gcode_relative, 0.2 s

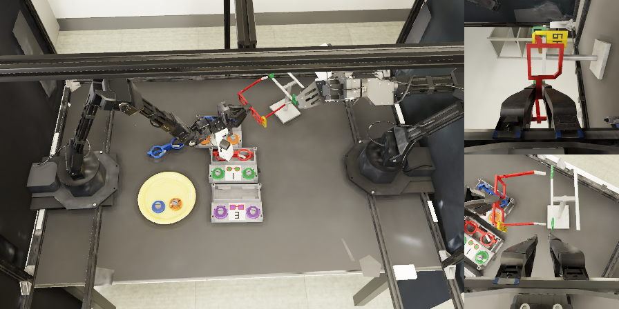R 134 -212 244, 57 35 -74, 51 -86 -1, 16. L 167 -55 141, 43 -90 9, 5 -8 -100, 7. Camera -628 38 1175, 52 -3 -86, -5 -100 0

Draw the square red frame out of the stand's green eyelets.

T1 G91 G1 X0.0 Y0.0 Z0.0 A0.0 B0.0 C0.0 S15.7
T2 G91 G1 X-0.4 Y-0.2 Z-0.7 A0.0 B0.0 C0.0 S0.0
